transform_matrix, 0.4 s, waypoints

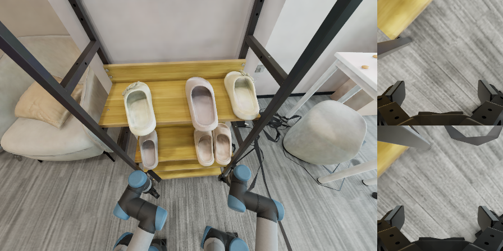R 328 -242 307, 0 2 -100, -67 -74 -2, 85. L 334 238 309, -1 -1 -100, -68 -74 1, 85. Camera 160 16 1246, 57 -4 -82, -7 -100 0
right matrix: 0.744 -0.668 0.003 0.328 -0.668 -0.744 0.018 -0.242 -0.010 -0.015 -1.000 0.307; gripper: 0.085
left matrix: 0.737 -0.676 -0.006 0.334 -0.676 -0.736 -0.014 0.238 0.005 0.014 -1.000 0.309; gripper: 0.085

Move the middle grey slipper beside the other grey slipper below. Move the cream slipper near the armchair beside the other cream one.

right matrix: 0.704 -0.701 0.110 0.320 -0.709 -0.702 0.065 -0.227 0.032 -0.124 -0.992 0.358
left matrix: 0.643 -0.752 0.147 0.305 -0.760 -0.650 -0.005 0.235 0.100 -0.108 -0.989 0.348
